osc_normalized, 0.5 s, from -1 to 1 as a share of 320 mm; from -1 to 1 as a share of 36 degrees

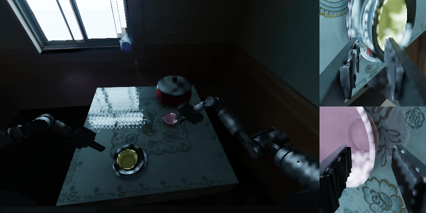R 720 -148 73, 22 51 -83, -33 -76 -56, 34. L 447 324 147, -10 -69 -72, -10 -71 70, 21. Base. Camera 59 0 864, 71 -1 -70, 0 -100 0

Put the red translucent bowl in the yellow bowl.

[0.015, 0.038, -0.058, 0.000, 0.000, 0.000, 0.29, 0.000, 0.000, 0.000, 0.000, 0.000, 0.000, 0.58, 0.000, 0.000, 0.000]
